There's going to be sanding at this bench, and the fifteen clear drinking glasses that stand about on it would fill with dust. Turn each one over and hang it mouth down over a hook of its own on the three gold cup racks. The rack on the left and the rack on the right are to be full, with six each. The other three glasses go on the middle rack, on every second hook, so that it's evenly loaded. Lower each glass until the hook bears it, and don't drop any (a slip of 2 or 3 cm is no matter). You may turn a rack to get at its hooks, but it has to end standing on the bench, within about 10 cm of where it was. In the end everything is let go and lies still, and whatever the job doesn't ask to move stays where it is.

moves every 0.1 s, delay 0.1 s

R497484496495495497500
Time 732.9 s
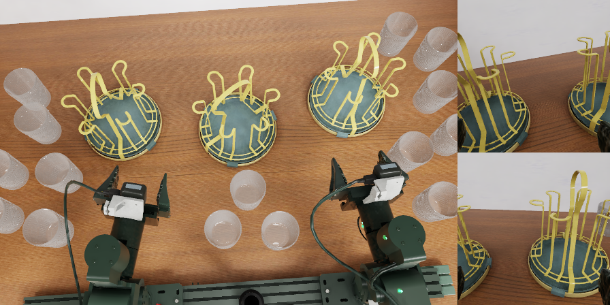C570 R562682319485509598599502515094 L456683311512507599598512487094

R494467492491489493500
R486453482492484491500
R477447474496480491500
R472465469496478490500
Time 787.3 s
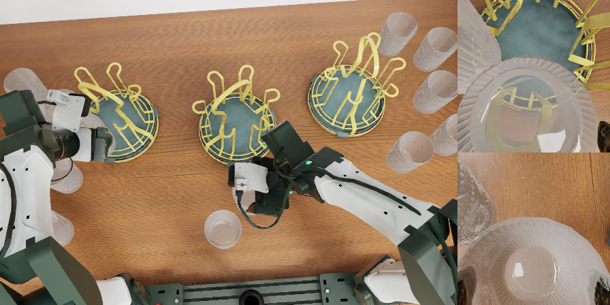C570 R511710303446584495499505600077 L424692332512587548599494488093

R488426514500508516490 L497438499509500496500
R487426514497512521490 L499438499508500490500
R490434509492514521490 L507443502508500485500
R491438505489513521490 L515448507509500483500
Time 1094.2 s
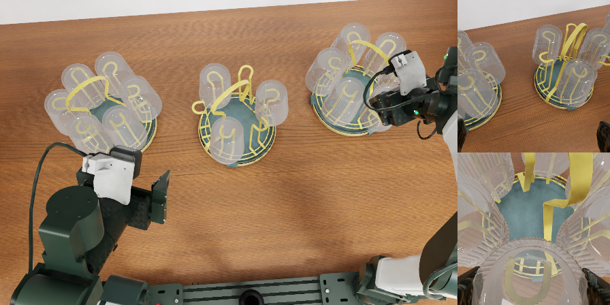C570 R583688353477580556591497541067 L464653304523549584597499474093

R500505500
R500504501
R500504500
R500503500
R500503500
R499503501
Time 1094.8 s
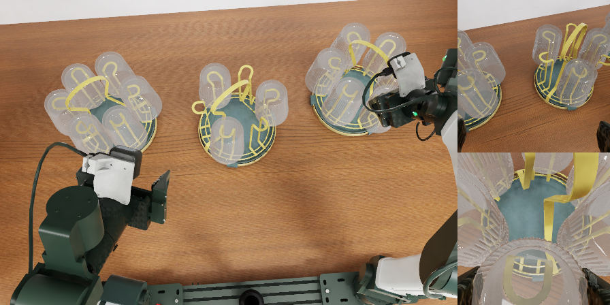C570 R583689353478580555591497541067 L464653304523549584597499474093

R499502500
hold
hold
hold
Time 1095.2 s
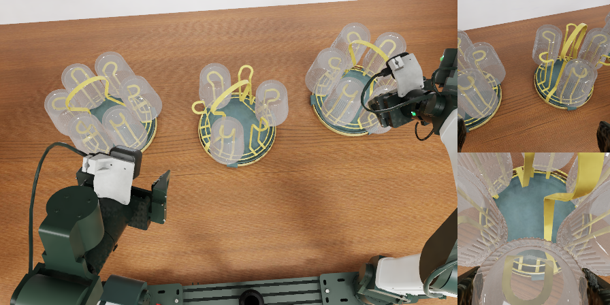C570 R583690353479581555591496541067 L464653304523549584597499474093

hold
hold
R499499500500500501518
R499499500500500501518
R499499500500500501515
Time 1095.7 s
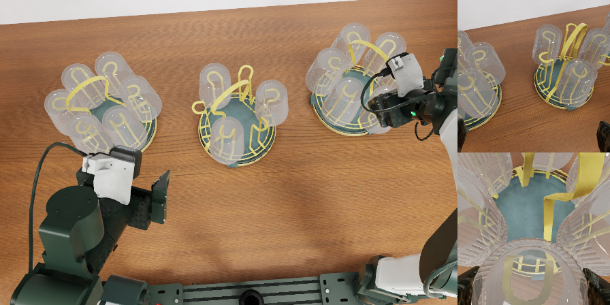C570 R583690353479581555591496541083 L464653304523549584597499474093

R500499500
R500499500
hold
R502487496
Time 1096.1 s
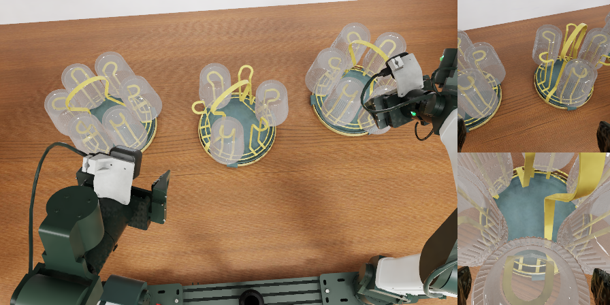C570 R583690353479581555591497541084 L464653304523549584597499474093

R504475491
R507453488503500500500
R510433490509500499500
R501426484514500500500
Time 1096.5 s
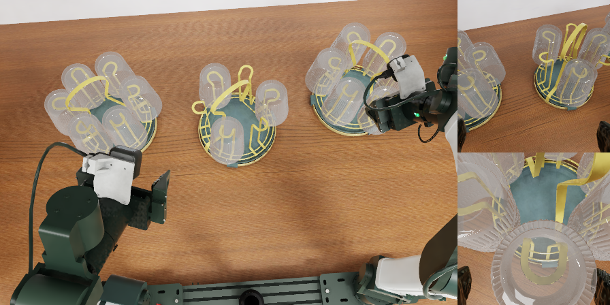C570 R582685349476583550591501541084 L464653304523549584597499474093

R489430478516499502500
R479448471514499504500
R476462471513500505500
R473477468510501506500
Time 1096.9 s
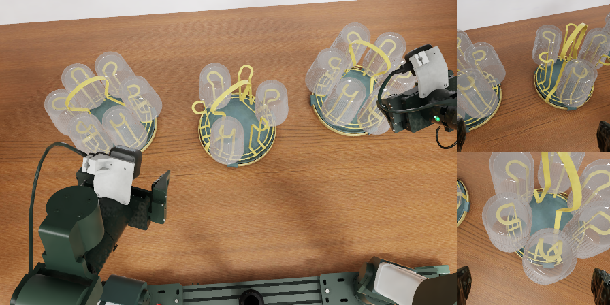C570 R579665342475574563591495542084 L464653304523549584597499474093

R479492476505501506500
R479495477504501506500
R477495475505501507500
R472492469506501507500
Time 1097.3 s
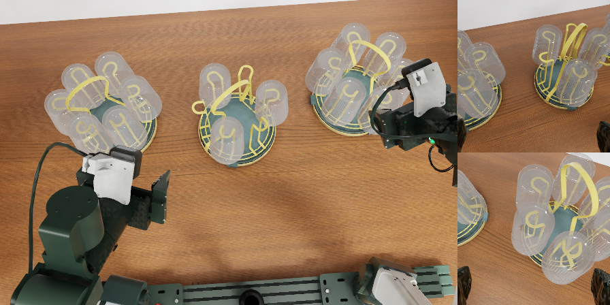C570 R572660334472567569591495542084 L464653304523549584597499474093

R479492477505501506500
R480494477505502506500
R478498475504502506500
R476498471504503506500
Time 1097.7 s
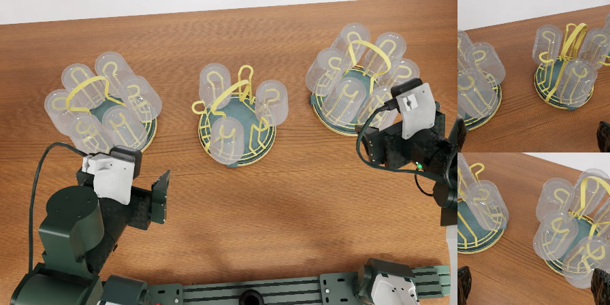C570 R563656325467559573590496544084 L464653304523549584597499474093

R486497479503504505500
R491501484501506504500
R493504487499506503500
R493504488499506503500
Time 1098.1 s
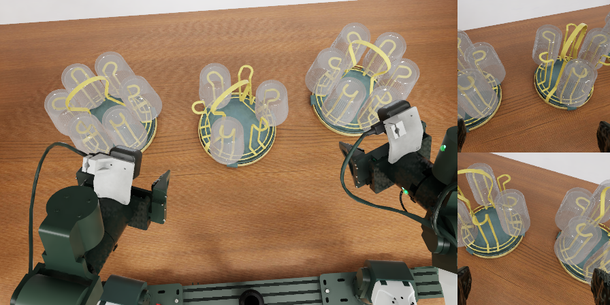C570 R554654317462553576589498546084 L464653304523549584597499474093

R497503490500507502500
R499504492499507501500
R501505495499507501500
R502505496499507501500
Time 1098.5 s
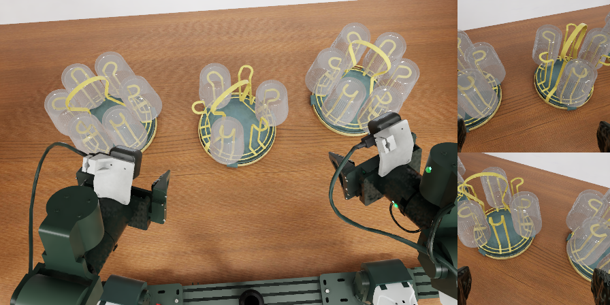C570 R551653313461550577589499546084 L464653304523549584597499474093

R503505496499507500500
R502504496499506500500
R503504497499506500500
R505505499499506500500
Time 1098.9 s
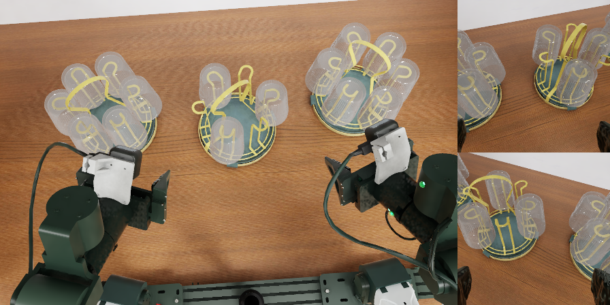C570 R549652311461549578589499546084 L464653304523549584597499474093

R506506500499506500500
R506507501498505500500
R506506501498505499500
R506505501499504499500
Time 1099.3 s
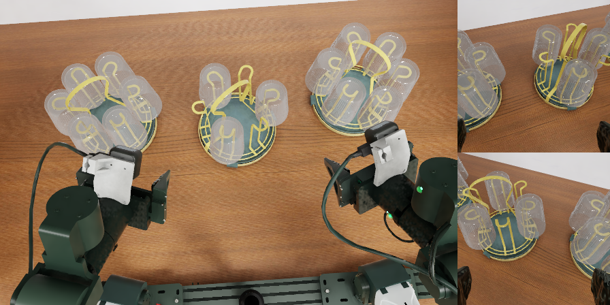C570 R549652310462549578590499544084 L464653304523549584597499474093

R506505501499504499500
R505505501499503499500
R503503501
R502502500
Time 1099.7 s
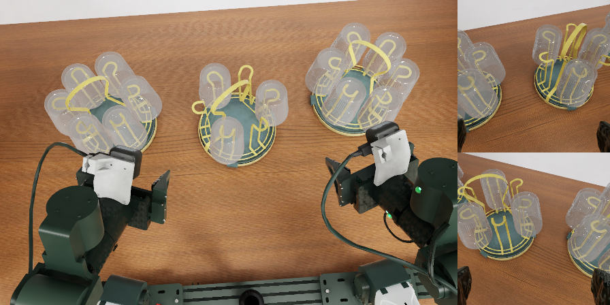C570 R550653310464549579591499542084 L464653304523549584597499474093

hold
hold
hold
hold
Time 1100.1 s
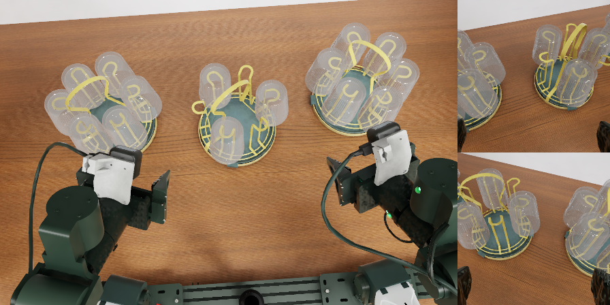C570 R550653311465549580591499541084 L464653304523549584597499474093

hold
hold
hold
hold
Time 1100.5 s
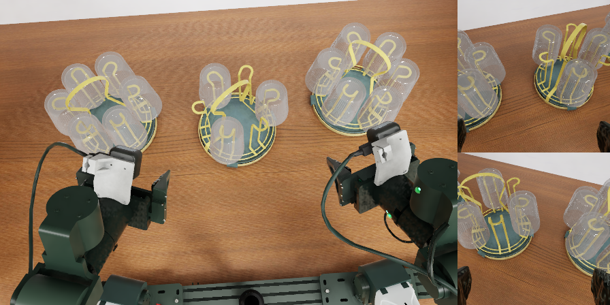C570 R551653310465550579591499541084 L464653304523549584597499474093

hold
hold
hold
hold
